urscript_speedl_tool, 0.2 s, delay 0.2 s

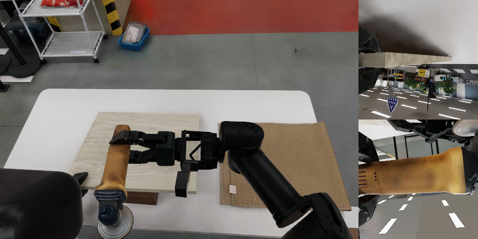R -215 605 363, -100 -3 5, 3 -99 13, 48. L -356 800 371, 45 21 87, 2 -97 22, 17. Camera 886, -5 80 59, 100 7 0

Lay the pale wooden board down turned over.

speedl(in_tool([0.000, 0.000, 0.000, 0.00, 0.00, 0.00]), a=5) # right
rq_move(238) # right
speedl(in_tool([0.002, 0.000, 0.000, 0.00, 0.00, 0.00]), a=5) # left
rq_move(255) # left
